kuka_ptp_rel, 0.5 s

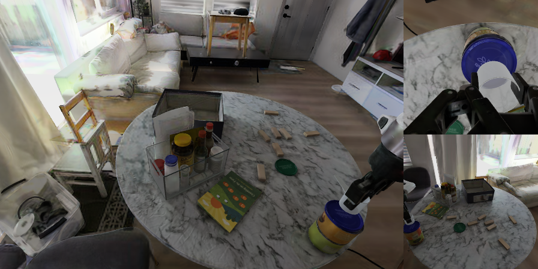R joints -3 -29 -1 -162 -1 134 10, 348 -27 188, 0 0 -100, 25 97 0, 45. Camera 380 451 578, 59 -51 -62, -61 -79 7

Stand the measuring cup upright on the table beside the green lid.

PTP_REL {A1 -0.01, A2 0.16, A3 -0.02, A4 0.09, A5 -0.01, A6 0.08, A7 -0.02}
GRIP(5.4)
